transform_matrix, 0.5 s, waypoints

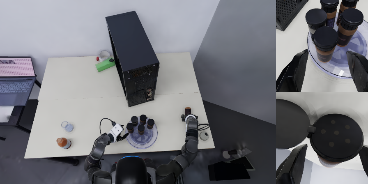R 369 -381 24, 56 -18 -81, 17 98 -10, 63. L 271 45 125, 49 -67 -56, -81 -59 0, 54. Camera -9 -25 1117, 47 -2 -88, -6 -100 -1
right matrix: -0.811 0.169 0.560 0.369 0.079 0.980 -0.181 -0.381 -0.579 -0.103 -0.809 0.024; gripper: 0.063
left matrix: 0.326 -0.806 0.494 0.271 -0.451 -0.592 -0.668 0.045 0.831 -0.005 -0.557 0.125; gripper: 0.054

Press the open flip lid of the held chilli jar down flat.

right matrix: -0.819 0.163 0.550 0.369 0.073 0.981 -0.182 -0.379 -0.569 -0.109 -0.815 0.021; gripper: 0.062
left matrix: 0.343 -0.800 0.493 0.267 -0.452 -0.600 -0.660 0.052 0.824 0.003 -0.567 0.131
